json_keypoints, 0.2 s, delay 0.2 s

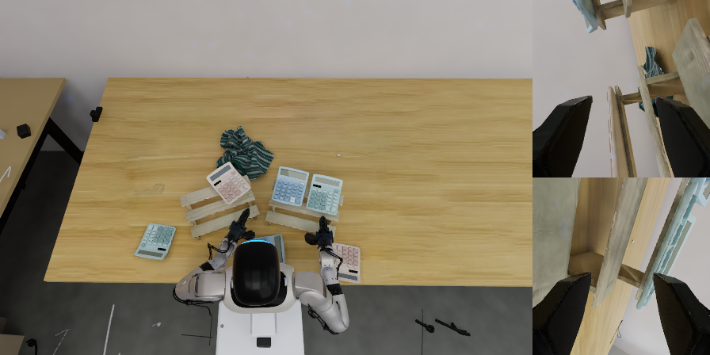R 275 -241 107, 92 -9 -38, 39 19 90, 45. L 321 63 100, 91 -42 -5, 5 22 -97, 46. Camera -166 -20 1192, 51 0 -86, 0 -100 0
{"right": {"points": [164.4, -229.4, 152.2, 262.4, -246.9, 77.6, 287.7, -234.2, 136.5]}, "left": {"points": [212.0, 113.5, 106.4, 322.2, 70.5, 68.0, 319.2, 55.8, 132.0]}}

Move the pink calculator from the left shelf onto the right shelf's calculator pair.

{"right": {"points": [165.9, -235.6, 157.8, 257.6, -254.2, 75.8, 287.6, -238.7, 132.3]}, "left": {"points": [202.4, 110.7, 122.1, 321.1, 90.7, 90.2, 319.4, 84.9, 155.9]}}
